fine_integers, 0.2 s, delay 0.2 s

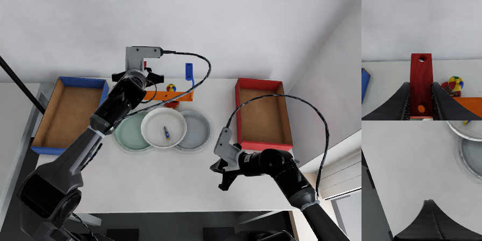R 209 -127 166, 14 51 -85, 91 -40 -10, 0. L 471 107 289, 79 1 -62, 1 -100 -1, 24. Camera -3 1 850, 48 -3 -87, 1 -100 3
20861,-12690,16588,-22876,-14502,-5664,0,47070,10658,28926,-28147,-7,-13680,2357

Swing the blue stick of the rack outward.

20846,-12700,16561,-22865,-14514,-5653,0,40458,11087,27416,-28267,368,-13983,0
